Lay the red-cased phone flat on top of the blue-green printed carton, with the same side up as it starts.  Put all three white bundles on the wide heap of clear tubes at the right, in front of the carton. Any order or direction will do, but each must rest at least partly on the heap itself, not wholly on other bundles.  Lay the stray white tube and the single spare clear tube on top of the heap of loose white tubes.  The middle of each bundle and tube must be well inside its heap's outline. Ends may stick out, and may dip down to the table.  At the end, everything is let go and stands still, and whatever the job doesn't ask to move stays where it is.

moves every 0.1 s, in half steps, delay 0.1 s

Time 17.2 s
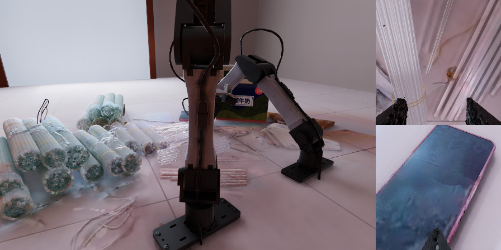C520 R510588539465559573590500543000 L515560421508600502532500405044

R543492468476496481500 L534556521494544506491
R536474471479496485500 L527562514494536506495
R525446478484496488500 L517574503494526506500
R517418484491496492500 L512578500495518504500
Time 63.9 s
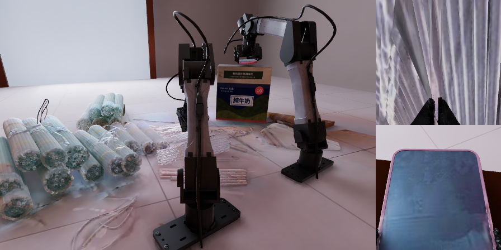C520 R577517539520561577598489483080 L495589485486593534545537418006

R493526554509504512490 L481494516509490505500
R493526554509504512490 L481494516509490505500
R494518552511504513490 L481494516509490505500
R493516550511504513490 L483496516507492504500
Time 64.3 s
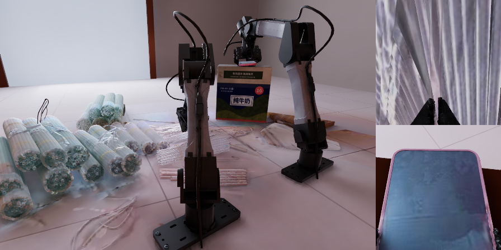C520 R577519541520561576598490483080 L494589485485593534545538419006

R493516547509502512490 L487496513506494501500
R493516547510502511490 L494494510506496501500
R492516544510502511490 L497490510506498501500
R492516544510504511490 L499490509
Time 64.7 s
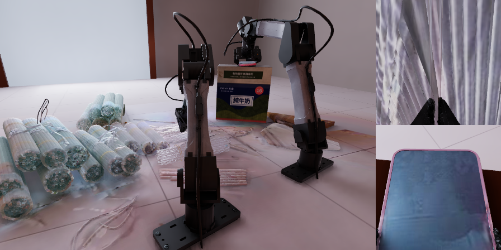C520 R577519541519561577598490483080 L493590486483592535547539421006

R492516544510504511490 L499492506
R492516544510504511490 L500492504
R492516544510504511490 L500492504
R492516544510504511490 L500492504
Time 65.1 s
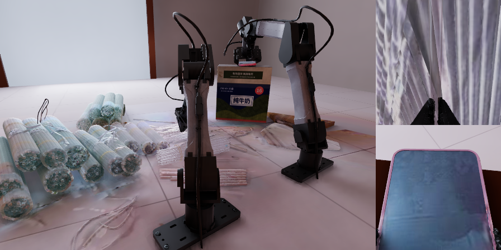C520 R577519542519561577598491483080 L493590486482592536547540421006

R493514538506502509490 L500492504
R496514526503500507490 L500492504
R498512515 L500492504
R499512506 L500492504
